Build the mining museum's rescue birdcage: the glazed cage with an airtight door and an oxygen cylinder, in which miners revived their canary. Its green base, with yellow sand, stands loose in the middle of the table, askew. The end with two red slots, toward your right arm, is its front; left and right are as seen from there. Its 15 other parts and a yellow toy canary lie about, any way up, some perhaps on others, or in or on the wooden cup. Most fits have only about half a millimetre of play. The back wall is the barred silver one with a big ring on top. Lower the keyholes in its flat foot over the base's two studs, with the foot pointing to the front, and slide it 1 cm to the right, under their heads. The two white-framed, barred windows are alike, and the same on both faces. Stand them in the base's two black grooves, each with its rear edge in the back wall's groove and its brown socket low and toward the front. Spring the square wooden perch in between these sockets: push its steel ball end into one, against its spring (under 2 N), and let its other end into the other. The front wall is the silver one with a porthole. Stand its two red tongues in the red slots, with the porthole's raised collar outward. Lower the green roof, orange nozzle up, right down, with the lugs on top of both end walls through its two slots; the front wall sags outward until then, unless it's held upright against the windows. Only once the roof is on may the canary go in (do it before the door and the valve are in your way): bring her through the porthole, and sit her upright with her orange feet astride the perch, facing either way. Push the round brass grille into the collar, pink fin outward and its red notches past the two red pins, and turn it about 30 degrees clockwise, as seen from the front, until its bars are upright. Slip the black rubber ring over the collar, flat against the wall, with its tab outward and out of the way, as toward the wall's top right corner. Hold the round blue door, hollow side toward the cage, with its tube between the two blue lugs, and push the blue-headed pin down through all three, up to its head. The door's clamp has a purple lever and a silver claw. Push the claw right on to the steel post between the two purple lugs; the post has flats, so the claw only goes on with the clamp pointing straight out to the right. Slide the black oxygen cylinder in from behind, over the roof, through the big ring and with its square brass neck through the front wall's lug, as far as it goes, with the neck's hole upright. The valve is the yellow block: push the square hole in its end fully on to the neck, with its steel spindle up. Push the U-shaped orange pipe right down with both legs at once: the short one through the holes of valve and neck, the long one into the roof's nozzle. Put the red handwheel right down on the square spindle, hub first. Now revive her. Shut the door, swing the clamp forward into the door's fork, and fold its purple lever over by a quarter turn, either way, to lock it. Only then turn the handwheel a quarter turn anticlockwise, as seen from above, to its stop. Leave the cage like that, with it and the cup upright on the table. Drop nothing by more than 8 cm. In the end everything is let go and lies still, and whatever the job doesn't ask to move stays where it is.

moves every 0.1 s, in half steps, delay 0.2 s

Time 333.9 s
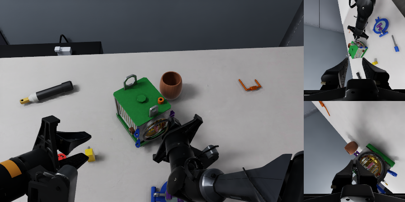C554 R515654343499541591437570467008 L468614304556554563480582447040

R498502506
R498502504
R498500504
hold
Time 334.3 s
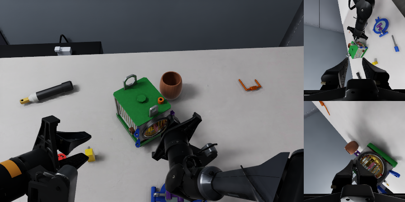C554 R515653344499541591436570468008 L468614304556554563480582447040

hold
hold
hold
hold
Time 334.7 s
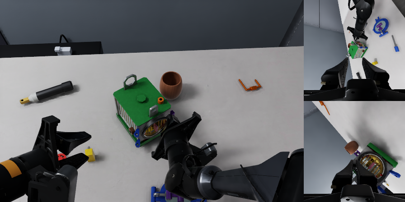C554 R514653345499541591436570468008 L468614304556554563480582447040

R500498502
R498496502496498500493
R498496504
R498494504
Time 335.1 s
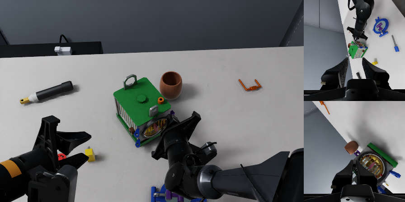C554 R514654345499541591437571467008 L468614304556554563480582447040

R500494502496498500493
R500496504
R498496504
R498496504496498500493
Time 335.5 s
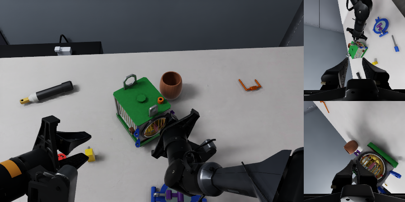C554 R514653346498542591439571466008 L468614304556554563480582447040

R498498504
R498498504
R498498504496498502493
R498498504
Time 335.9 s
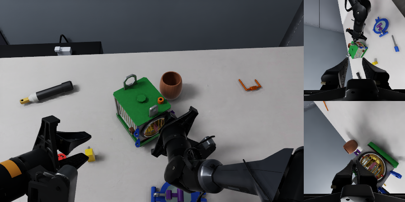C554 R513653347497543590440571463008 L468614304556554563480582447040

R498498504
hold
hold
hold
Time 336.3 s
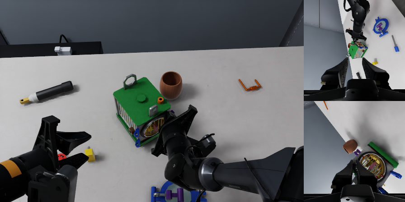C554 R513653347496544589442572462008 L468614304556554563480582447040

hold
R498498500498502504514
R498498500498502504510
R500498500498502502506
hold
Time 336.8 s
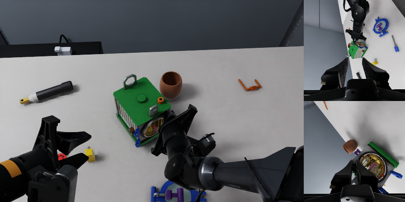C554 R513653348496545589441571462014 L468614304556554563480582447040

hold
hold
R499494486502498498500
R500488474
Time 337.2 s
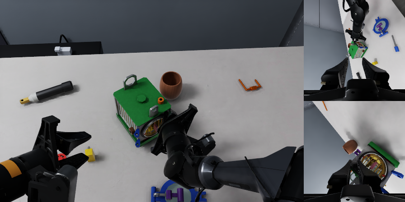C554 R513653348497546589440570462017 L468614304556554563480582447040

R500480452500494496500
R501474436500492496500
R491476439496480494500
R482482450495468492500
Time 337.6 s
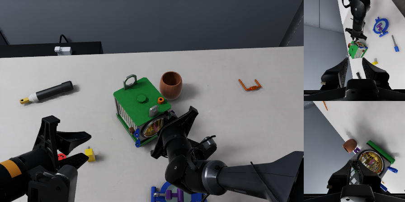C554 R512651344494546589441570460017 L468614304556554563480582447040

R473492456491460489500
R467500455489452487500
R468506453489450487500
R470510451491450485500
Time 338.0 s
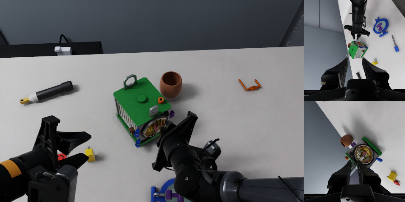C554 R509647335481549585450570449017 L468614304556554563480582447040

R472514450491450483500
R474516448491450481500
R478520444491450481500
R481522442492450479500
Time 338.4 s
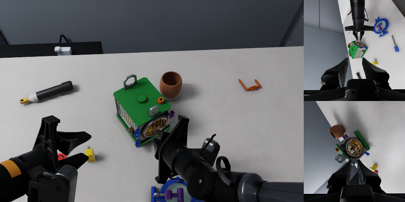C554 R504648327463556574470568433017 L468614304556554563480582447040

R485524441492452479500
R487526441492452477500
R491528441492452477500
R495530439492452477500
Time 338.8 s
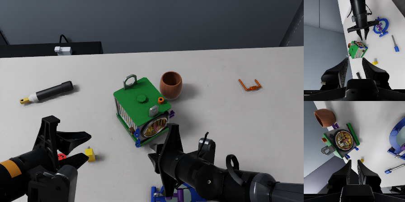C554 R500650318450564559496566425017 L468614304556554563480582447040

R499530440492452477500
R503530440492452477500
R507530442492454475500
R510530445492454475500
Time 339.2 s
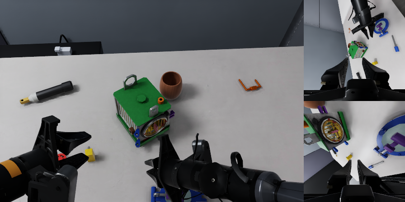C554 R499654310445571544519562424017 L468614304556554563480582447040

R512526449490456475500
R514524453492456477500
R517524457492454475500
R519526459492454475500
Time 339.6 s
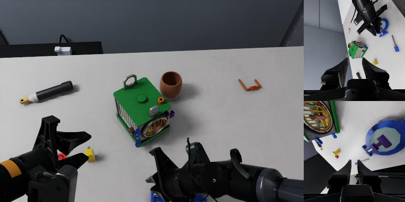C554 R500658300446581523548552430017 L468614304556554563480582447040

R523526464490454473500
R527528466490454473500
R532528470490454471500
R536526475490454471500
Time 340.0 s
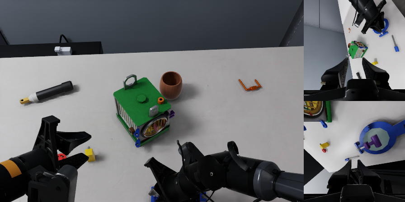C554 R503660294452587507569543442017 L468614304556554563480582447040

R538522481490456469500
R539518487488456469500
R543516493488456469500
R546512500488456469500
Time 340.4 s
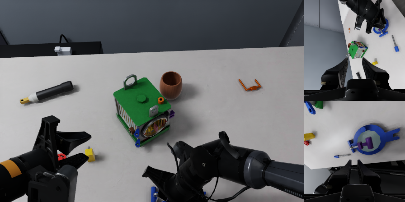C554 R507662291464593492587530460017 L468614304556554563480582447040

R544510505490462471500
R539506509492468473500
R535506511494474477500
R529506508493480481500
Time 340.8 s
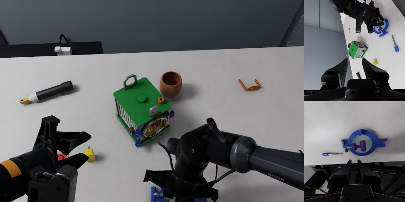C554 R513662291480596481597516479017 L468614304556554563480582447040

R525506508493484483500
R521506510495486484500
R521506510495486484500
R521504510495486486500
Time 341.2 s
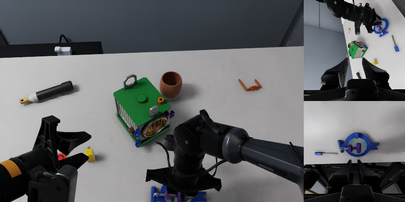C554 R516662293490597477599508490017 L468614304556554563480582447040

R519506508497490488500
R514508503497494492500
R510510501496498494500
R508510499496498494500
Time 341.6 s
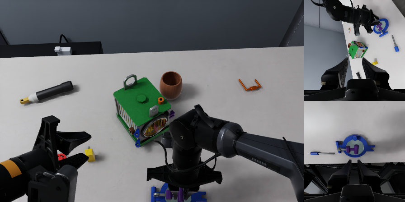C554 R518661294496597476600503496017 L468614304556554563480582447040

R508508499
R508508499
R506506498
R504504500
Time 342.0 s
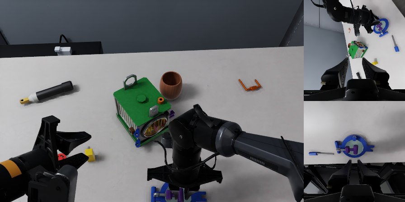C554 R518661294498597475600502497017 L468614304556554563480582447040

hold
hold
hold
hold
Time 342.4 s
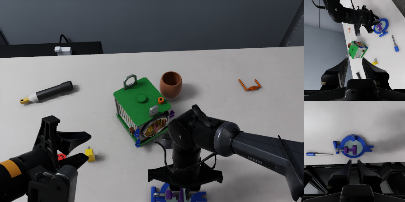C554 R519662294499597474600500497017 L468614304556554563480582447040

R502514498498500502508
R502528498496500502508
R502538496
R500542496496500504500
R496534496496500506500
R494526496
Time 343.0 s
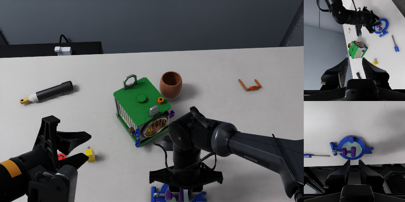C554 R520666294500596473600499499025 L468614304556554563480582447040

R494522496
R494520496
R496520496
R496518494
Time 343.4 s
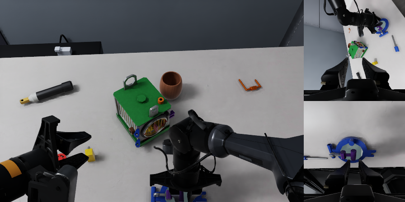C554 R520669294500596471600500499025 L468614304556554563480582447040

R494518494
R494516494
R494514494
R494510494
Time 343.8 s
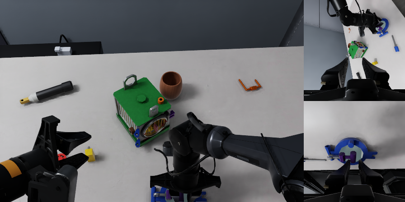C554 R520672294499596471600500499025 L468614304556554563480582447040

R494508494
R494506494
R494506494
R494504494
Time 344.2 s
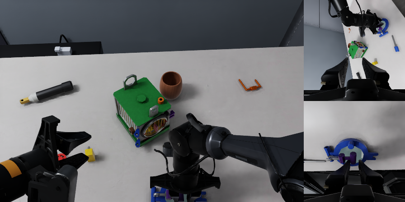C554 R520673294499596471600501499025 L468614304556554563480582447040

R494504494
R496504494
R498502496
hold
hold
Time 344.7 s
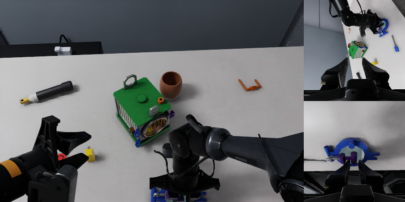C554 R519674293498596471600501498025 L468614304556554563480582447040

hold
R500500500500500500475
R500500500500500500475
R500500500500500500485
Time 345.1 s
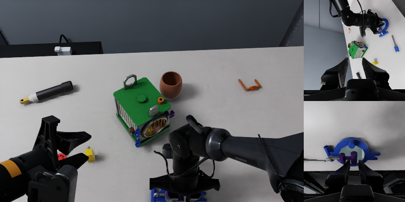C554 R519674293498596471600502498020 L468614304556554563480582447040

R500500500500500500486
R500500500500500500486
R500488500
R500478500
R507460507508498501490
R515440513514498501490
R532440533530494502490
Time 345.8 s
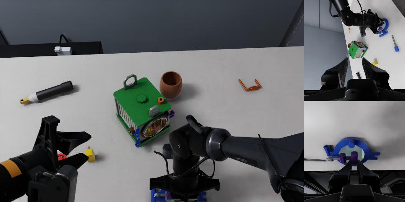C554 R519673293498596471600502499015 L468614304556554563480582447040

R547452546540492503490
R555466563548494506490
R552474578552496508490
R547478590553496510490
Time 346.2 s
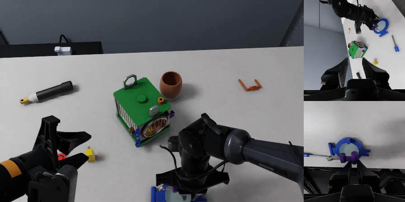C554 R524665296497599484600504503015 L468614304556554563480582447040

R545478594553496512490
R531482569537496509490
R529482568537496509490
R530480577541494509490
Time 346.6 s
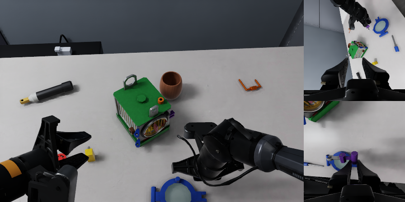C554 R531664308491599510599508506015 L468614304556554563480582447040

R525482566536496507490
R526478572538494507490
R530478581542494507490
R525478568536494507490
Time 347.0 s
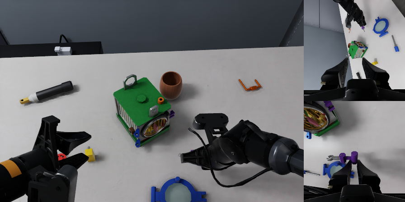C554 R536663318487595527599511510015 L468614304556554563480582447040

R524474572540492505490
R528472580544490505490
R523474568538492505490
R520472572540490505490
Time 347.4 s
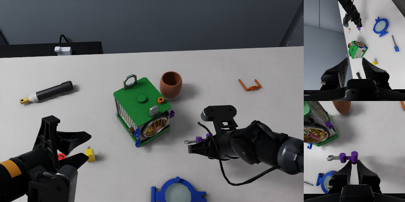C554 R539662327483590540598512513015 L468614304556554563480582447040

R522474578544490503490
R519480564534490503490
R517480568536488501490
R516480574542486501490
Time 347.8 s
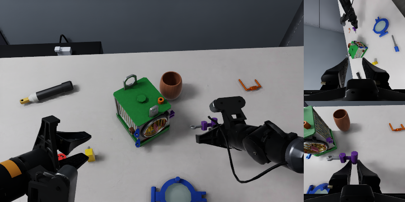C554 R544659339478577559597512521015 L468614304556554563480582447040

R513480585548482502490
R509480589550480502490
R495486586550476504490
R485490583550472506490
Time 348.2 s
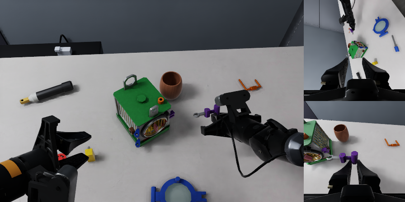C554 R547658351472564572595508529015 L468614304556554563480582447040

R468498578548468508490
R456502569543468509490
R462498549534476507490
R464500529524482506490
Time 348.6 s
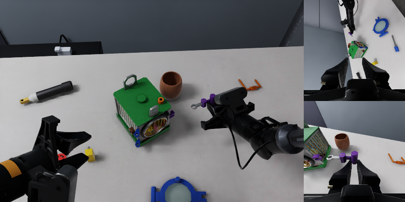C554 R544661363460545579590503544015 L468614304556554563480582447040

R467502517518486505490
R465504511514488505490
R465502507514488503490
R473496506512492503490
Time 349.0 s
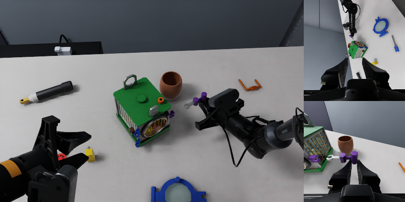C554 R539665367451536580585501552015 L468614304556554563480582447040

R480492504510494503490
R482492503508496503490
R482492503506498502490
R482494501506500502490
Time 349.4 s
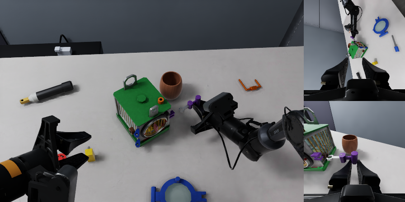C554 R535667366447534578583500556015 L468614304556554563480582447040

R484496501506500502490
R488494501506500502490
R494492502
R498492502
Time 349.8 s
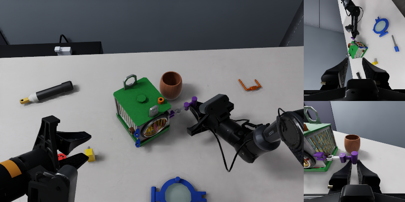C554 R533668366447533578583500556015 L468614304556554563480582447040

R500492504
R500492504
R500492504
R500494502
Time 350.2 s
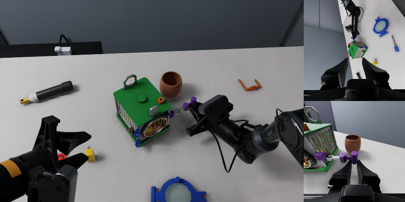C554 R532668366447532578583500556015 L468614304556554563480582447040

R500496502
hold
hold
hold
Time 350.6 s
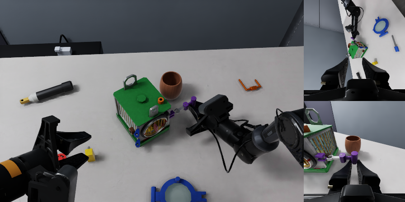C554 R532667366447531579583500556015 L468614304556554563480582447040

R500498500502502502490
R500498498504502504490
R496500496506504504490
R495502492504504504490
R495504492
R495504492
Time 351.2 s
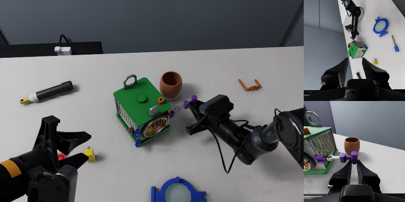C554 R532666366448528581584500555015 L468614304556554563480582447040

R496506494
R498506494
R498506496
R498506496
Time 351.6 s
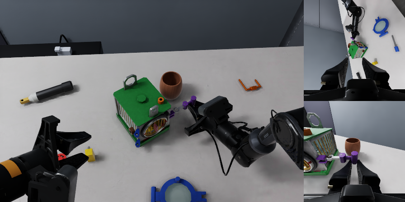C554 R531666366448526581584500554015 L468614304556554563480582447040

R498506496
R498506496
R500504496
hold
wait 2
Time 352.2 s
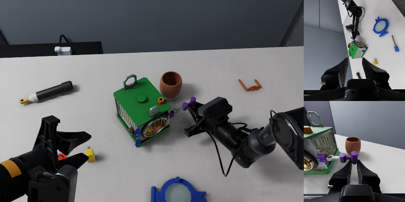C554 R531667365448527581584500554015 L468614304556554563480582447040

hold
R498500500
hold
R496500498
R496500498
R494500496
R494500496
R494500498
R494498498
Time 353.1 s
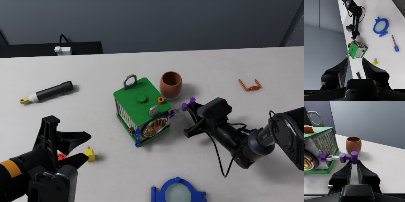C554 R531667364448527581584501554015 L468614304556554563480582447040

R496498498
R496500498
hold
hold
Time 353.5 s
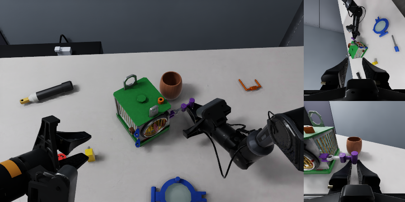C554 R530667364448527581584501554015 L468614304556554563480582447040

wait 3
R498498500
R496500498
R494498498
R494498496
R494498498
R494498498
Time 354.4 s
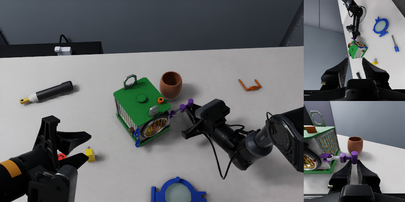C554 R529667363448527581584501554015 L468614304556554563480582447040

R496498498
R496498498
R496498498
hold
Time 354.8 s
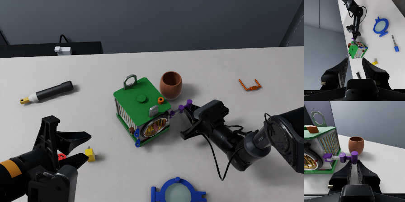C554 R528667363448527581584501554015 L468614304556554563480582447040

hold
hold
hold
R500498496500506498490
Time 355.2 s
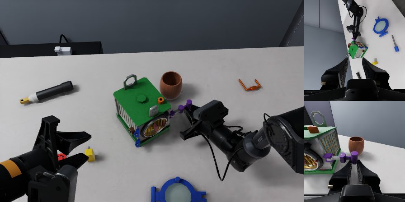C554 R528667363448527581584501554015 L468614304556554563480582447040

R502498494500512498490
R507498491500522498490
R507498487500526500490
R507498485500530500490
R507498485500532500490
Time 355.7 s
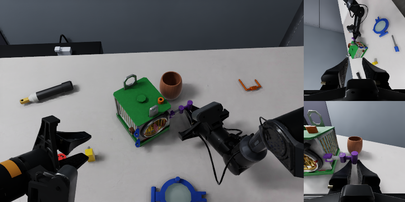C554 R529667362455527585588500547015 L468614304556554563480582447040

R507498485500532500490
R507498485500532500490
R507498485500532500490
R507498483500532500490
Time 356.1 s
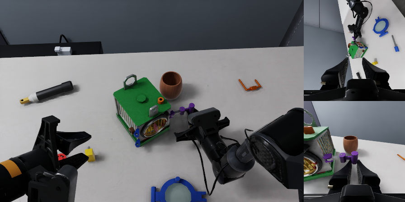C554 R530667360469527591595500532015 L468614304556554563480582447040

R505498484498532500490
R505498486498532500490
R503500486498532502490
R501500486498532504490
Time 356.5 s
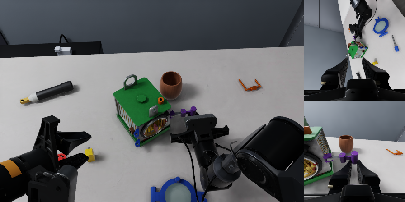C554 R531667356489527596599499512015 L468614304556554563480582447040

R501500488500528504490
R501500490500526504490
R500500496500516502490
R500500500500508502490
